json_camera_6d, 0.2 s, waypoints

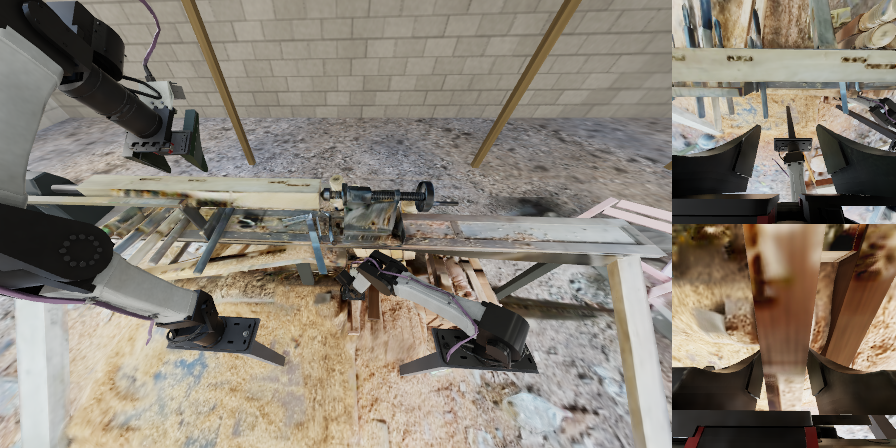R 90 378 1013, 4 29 96, 100 3 -5, 59. L -349 -135 443, 5 18 98, 100 0 -5, 87. Camera 564, -2 -65 -76
{"right": {"position": [0.090, 0.378, 1.013], "rotation": [0.042, -0.956, 0.291, 0.998, 0.029, -0.047], "gripper": 0.059}, "left": {"position": [-0.349, -0.135, 0.443], "rotation": [0.008, -0.983, 0.182, 0.999, -0.002, -0.054], "gripper": 0.087}}

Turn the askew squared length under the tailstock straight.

{"right": {"position": [0.093, 0.382, 1.012], "rotation": [0.040, -0.954, 0.298, 0.998, 0.025, -0.055], "gripper": 0.018}, "left": {"position": [-0.349, -0.135, 0.443], "rotation": [0.008, -0.983, 0.181, 0.999, -0.002, -0.054], "gripper": 0.087}}
